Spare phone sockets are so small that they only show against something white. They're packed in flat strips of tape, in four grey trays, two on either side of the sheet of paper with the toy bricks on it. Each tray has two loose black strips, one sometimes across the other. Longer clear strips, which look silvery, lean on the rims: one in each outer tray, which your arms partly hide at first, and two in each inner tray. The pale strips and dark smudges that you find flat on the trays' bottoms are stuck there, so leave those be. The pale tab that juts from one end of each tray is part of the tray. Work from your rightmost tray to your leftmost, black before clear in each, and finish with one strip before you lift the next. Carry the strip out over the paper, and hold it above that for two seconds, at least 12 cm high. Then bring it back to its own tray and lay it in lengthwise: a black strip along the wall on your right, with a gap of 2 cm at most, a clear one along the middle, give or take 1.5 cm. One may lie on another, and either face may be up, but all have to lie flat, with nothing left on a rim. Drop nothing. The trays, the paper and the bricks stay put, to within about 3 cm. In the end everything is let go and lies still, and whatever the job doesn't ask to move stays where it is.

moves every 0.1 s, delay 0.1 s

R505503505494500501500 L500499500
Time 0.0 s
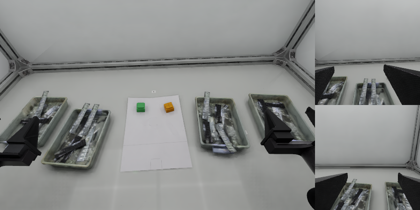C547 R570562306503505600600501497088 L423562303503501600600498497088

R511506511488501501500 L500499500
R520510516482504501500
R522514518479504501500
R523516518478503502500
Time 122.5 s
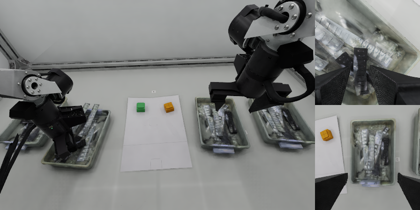C547 R550578319502598518600499491087 L431607308499600501553502415037

L500502499500500500475
L500502499500500500475
L501502497498500499486
L500502496498500499491
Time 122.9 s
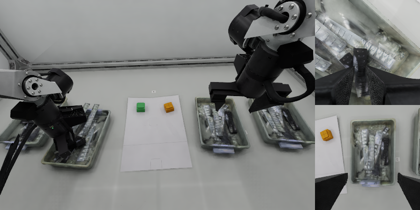C547 R550578319502598518600499491087 L431607309498600503553504415021

L500502496498500499491
L501502496498500499491
L501502496
L500502497
L500502497
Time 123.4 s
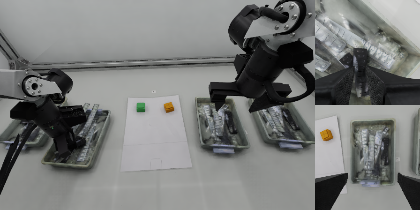C547 R550578319502598518600499491087 L431607309499600503553503415021

L500502497
L500502497
L500502497
L500502497
L500502497
L500492497
L500481497
L507467504500495500490
L515456514504489500490
L525463519505487500490
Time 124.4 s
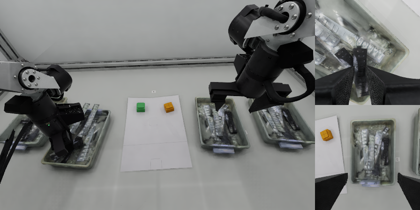C547 R550578319502598518600499491087 L433601306499600496557498418021

L529474520504486500490
L531481520503487500490
L531483519503487500490
L532482520503487500490
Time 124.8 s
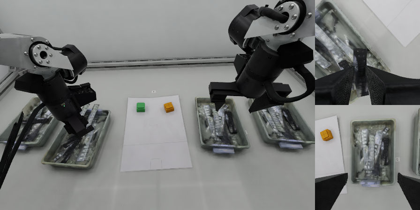C547 R550578319502598518600499491087 L444592311499600498572500431021

L532482519503487500490
L532483519503486500490
L532482519503486500490
L533482520503487499490
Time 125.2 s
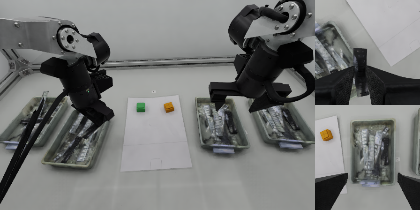C547 R550578319502598518600499491087 L456588316499600498585500447021

L533482520504487499490
L532481519504486499490
L533481518503487499490
L521486514503493499490
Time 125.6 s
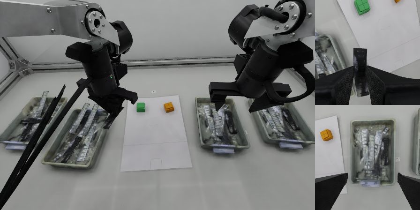C547 R550578319502598518600499491087 L468583321499600498594501465021

L519487513503493499490
L519486512503490500490
L521487513503492499490
L513489510503496499490
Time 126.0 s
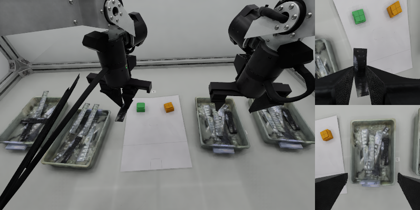C547 R550578319502598518600499491087 L476580324499600498597501476021

L510490509503496499490
L510490508503495499490
L511491507503495499490
L509491507502496499490
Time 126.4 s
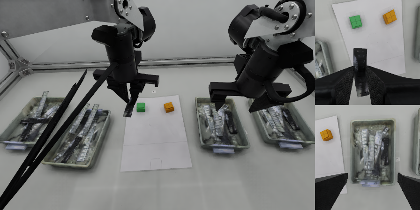C547 R550578319502598518600499491087 L480579326499600499598501482021

L508492507502497499490
L508492507503496499490
L509492506503496500490
L508492505502497500490
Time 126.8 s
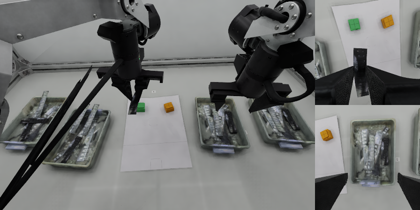C547 R550578319502598518600499491087 L483577328499600499599501487021

L505493505
L502494504
L501494504503499499490
L500495503
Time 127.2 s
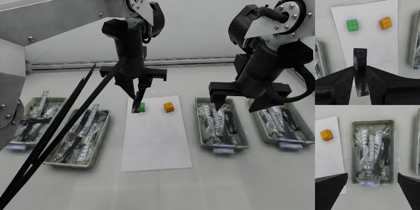C547 R550578319502598518600499491087 L484577328499600498599501488021

L500495503
L500496503
L500496503
L500497502
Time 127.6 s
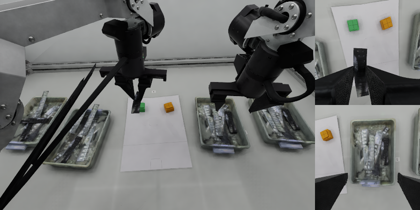C547 R550578319502598518600499491087 L484577328498600499599502489021

L500497501
hold
hold
hold
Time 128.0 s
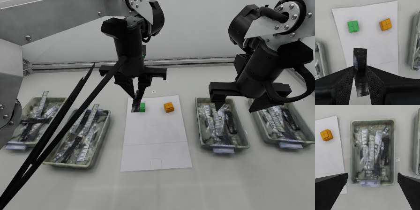C547 R550578319502598518600499491087 L484576329499600500599501489021

hold
hold
hold
hold
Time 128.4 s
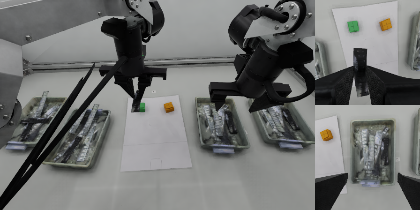C547 R550578319502598518600499491087 L484576329499600500599501489021

hold
hold
hold
hold
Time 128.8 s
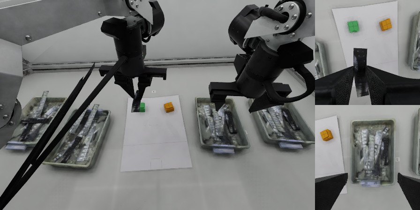C547 R550578319502598518600499491087 L484576329499600500599501489021

hold
hold
hold
hold
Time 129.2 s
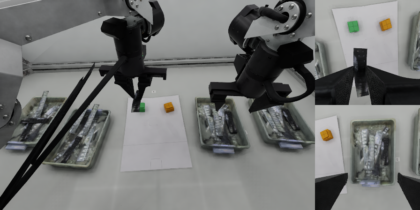C547 R550578319502598518600499491087 L484576329499600500599501489021

hold
hold
hold
hold
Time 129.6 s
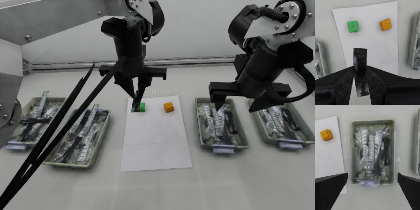C547 R550578319502598518600499491087 L484576329499600500599501489021

hold
hold
L488506497
L476512494
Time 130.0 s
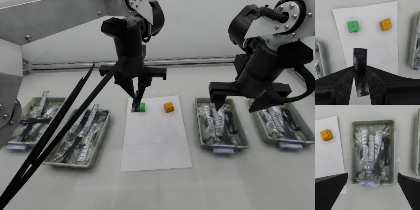C547 R550578319502598518600499491087 L484576329499600500599501489021

L466517489498501501490
L464522488497501501490
L465522487497501501490
L466520487
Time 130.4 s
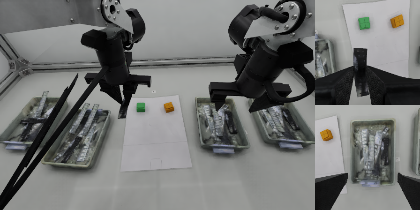C547 R550578319502598518600499491087 L473581326500600502599500488021

L466519487
L467519488
L467520488498501501490
L468519487
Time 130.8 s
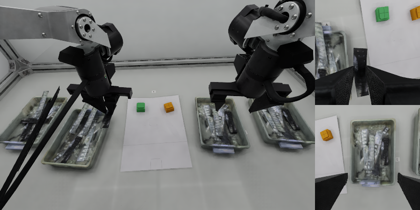C547 R550578319502598518600499491087 L460587323499600501599501488021

L468520487
L468520488
L476525490
L485527492
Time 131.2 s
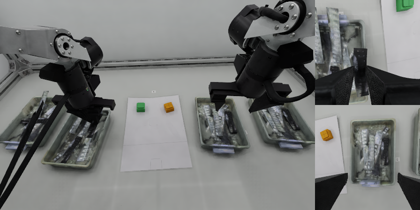C547 R550578319502598518600499491087 L449594320499600501599501488021

L491523493
L496519495
L499517497
L500516497
